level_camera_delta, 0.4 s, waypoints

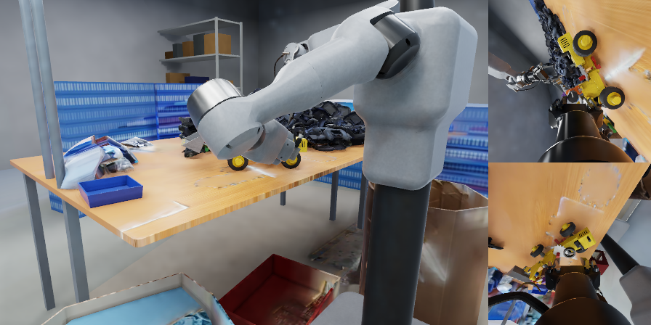R 142 129 1224, -23 87 -43, 89 0 -46, 63. L 46 144 1122, -13 -1 99, -47 88 -6, 36. Camera 295, 0 23 97, 100 0 0

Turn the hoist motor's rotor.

R500500500500500500501 L499499499496500534464
